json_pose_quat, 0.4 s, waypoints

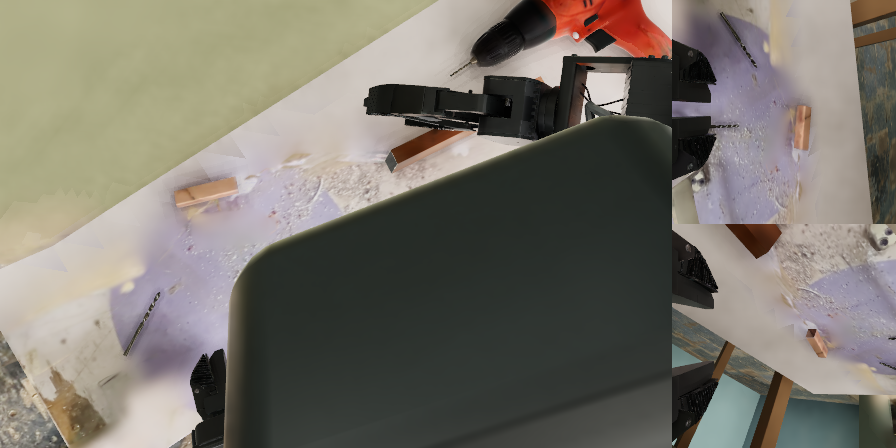R 292 -135 133, 63 58 -52, 20 53 83, 49. L 172 138 55, 74 -17 -65, -22 -98 -1, 12. Camera 121 39 824, 14 -9 -99, -55 -84 0
{"right": {"position": [0.292, -0.135, 0.133], "rotation": [0.255, 0.245, 0.836, 0.420], "gripper": 0.049}, "left": {"position": [0.172, 0.138, 0.055], "rotation": [0.044, 0.903, -0.103, 0.415], "gripper": 0.012}}

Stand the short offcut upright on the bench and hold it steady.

{"right": {"position": [0.310, -0.051, 0.103], "rotation": [0.341, -0.101, 0.859, 0.368], "gripper": 0.048}, "left": {"position": [0.145, 0.125, 0.037], "rotation": [0.046, 0.915, -0.108, 0.386]}}
